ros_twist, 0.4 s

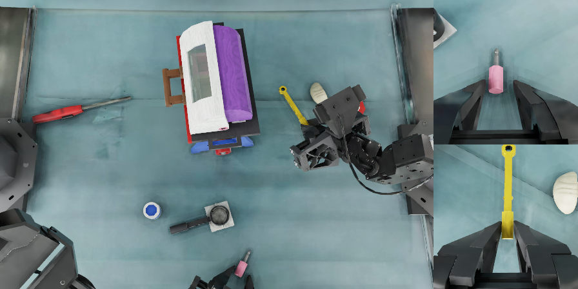R 83 -185 47, 59 35 -73, 50 -86 -1, 11. L -212 -43 20, 66 -38 -65, -49 -87 1, 28. Camera -155 2 783, 26 0 -97, 1 -100 0

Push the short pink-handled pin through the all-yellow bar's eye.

right_twist: {linear: {x: 0.000, y: 0.000, z: 0.001}, angular: {x: 0.00, y: 0.00, z: 0.00}}
right_gripper: {position: 0.000}
left_twist: {linear: {x: 0.013, y: 0.001, z: -0.004}, angular: {x: 0.02, y: -0.01, z: -0.02}}
left_gripper: {position: 0.030}
